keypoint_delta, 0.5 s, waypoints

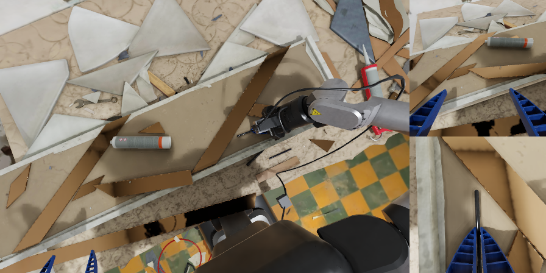R 204 713 99, -45 88 -15, -32 0 95, 7. L -363 520 -286, -11 58 81, 99 1 13, 102. Camera 795, 0 100 10, 100 0 0

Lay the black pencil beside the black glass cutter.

R506465492497500507501500494
